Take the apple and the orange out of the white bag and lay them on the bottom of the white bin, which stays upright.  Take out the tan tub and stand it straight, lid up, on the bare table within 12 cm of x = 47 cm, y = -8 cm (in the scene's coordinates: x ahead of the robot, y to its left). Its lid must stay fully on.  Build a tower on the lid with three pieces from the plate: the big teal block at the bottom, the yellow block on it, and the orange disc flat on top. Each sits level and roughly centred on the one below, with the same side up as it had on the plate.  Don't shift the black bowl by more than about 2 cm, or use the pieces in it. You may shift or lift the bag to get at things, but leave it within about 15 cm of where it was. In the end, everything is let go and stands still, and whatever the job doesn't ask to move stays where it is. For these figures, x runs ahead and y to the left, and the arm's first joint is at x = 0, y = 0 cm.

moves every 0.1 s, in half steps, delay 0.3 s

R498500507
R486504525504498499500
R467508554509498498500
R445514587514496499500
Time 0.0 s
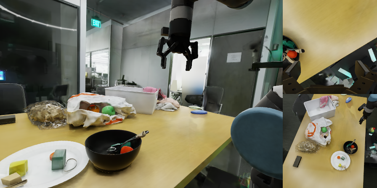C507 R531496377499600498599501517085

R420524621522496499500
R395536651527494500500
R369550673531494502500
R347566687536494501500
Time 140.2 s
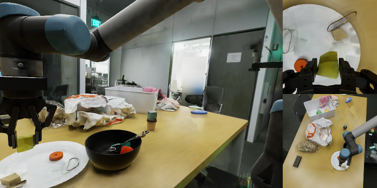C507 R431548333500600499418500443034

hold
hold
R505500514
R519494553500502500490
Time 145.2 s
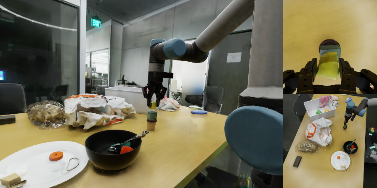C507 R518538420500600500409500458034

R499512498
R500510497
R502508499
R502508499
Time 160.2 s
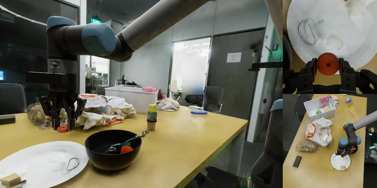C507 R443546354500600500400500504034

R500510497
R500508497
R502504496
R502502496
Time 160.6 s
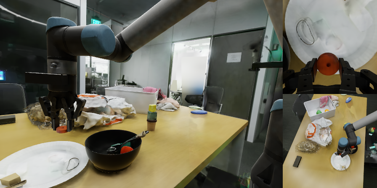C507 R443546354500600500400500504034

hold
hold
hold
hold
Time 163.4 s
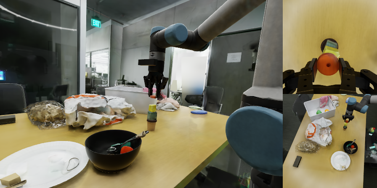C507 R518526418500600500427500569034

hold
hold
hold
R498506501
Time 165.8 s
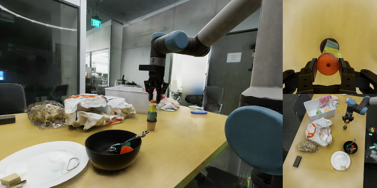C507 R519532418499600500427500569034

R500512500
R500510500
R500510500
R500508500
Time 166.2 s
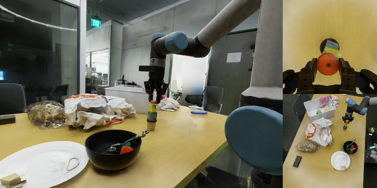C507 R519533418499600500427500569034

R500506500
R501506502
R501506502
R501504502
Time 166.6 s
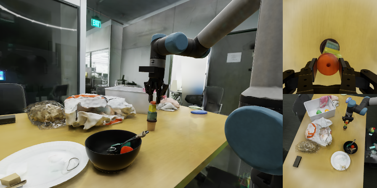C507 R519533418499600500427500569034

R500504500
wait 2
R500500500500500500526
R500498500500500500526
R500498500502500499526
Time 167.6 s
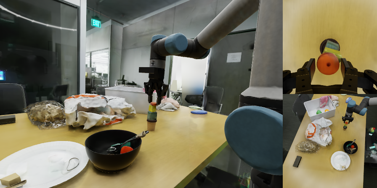C507 R519534419500600500428500569049

hold
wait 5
R498486501502500499525
R498474501502500499525
R500464503502500499525
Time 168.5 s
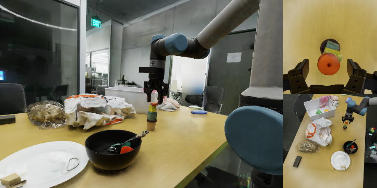C507 R519534418500600499427500569060

R498456501500500500524
R498452501500500500509
R500450500
R500450500
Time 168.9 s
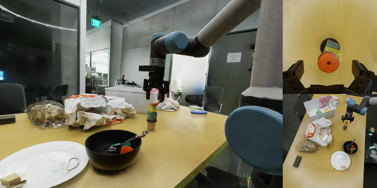C507 R519532419500600500427500569080

R500456500
R500456500
R500456500
R498454501
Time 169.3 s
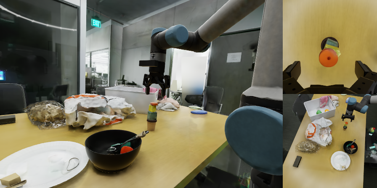C507 R519526418500600500427500569085

R498452501
R498450501
R500450500
R500448500
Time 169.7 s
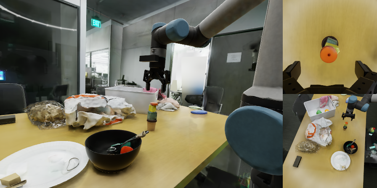C507 R519521418500600500427500569085

R500454500
R500466500
R500478500
R498488501
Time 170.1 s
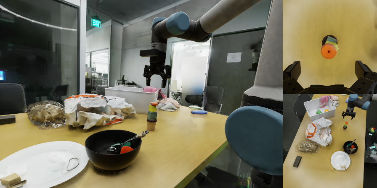C507 R519515418500600500427500569085

R498494501
hold
hold
hold
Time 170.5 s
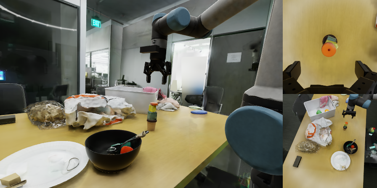C507 R519512418500600500427500569085

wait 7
R502504499
R502504499
hold
hold
hold
hold
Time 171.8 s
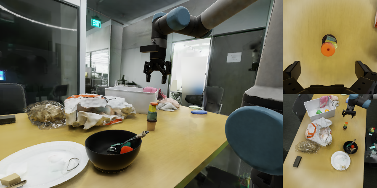C507 R518511419500600500427500569085

hold
hold
hold
hold
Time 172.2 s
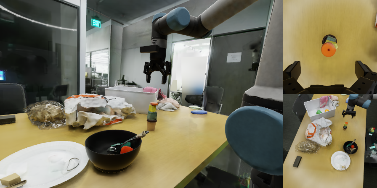C507 R519512418500600500427500569085

done
